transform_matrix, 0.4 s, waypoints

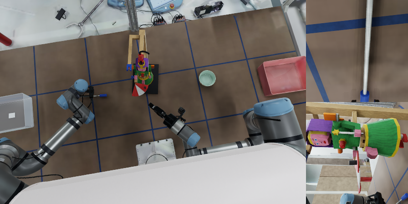R 329 -24 280, 77 63 -10, -7 -7 -100, 31. L 535 500 36, 6 48 -88, -99 12 0, 28. Camera 155 -8 1347, 18 -3 -98, -18 -98 -1
right matrix: 0.635 -0.073 0.769 0.329 -0.773 -0.065 0.631 -0.024 0.004 -0.995 -0.098 0.280; gripper: 0.031
left matrix: -0.101 -0.993 0.060 0.535 -0.871 0.118 0.478 0.500 -0.481 -0.004 -0.877 0.036; gripper: 0.028

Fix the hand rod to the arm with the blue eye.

right matrix: 0.635 -0.073 0.769 0.329 -0.772 -0.065 0.632 -0.024 0.004 -0.995 -0.098 0.280
left matrix: -0.098 -0.993 0.058 0.536 -0.870 0.114 0.479 0.512 -0.483 -0.004 -0.876 0.018
